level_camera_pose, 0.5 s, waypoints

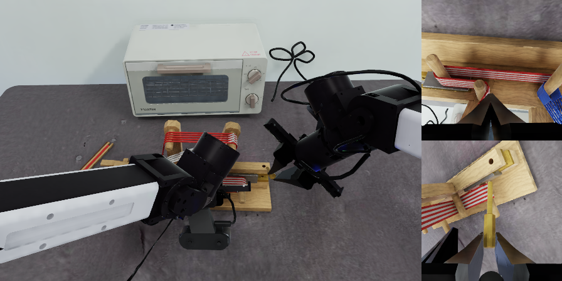R 117 455 395, -48 83 29, 70 56 -44, 11. L -9 505 406, 13 74 66, -99 11 6, 0. Camera 606, 0 69 73, 100 0 0
R529614349452583529570556456011 L498626352513574566401511506000

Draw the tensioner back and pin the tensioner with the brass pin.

R528611361439578510527533409005 L510632351527581552405529504000
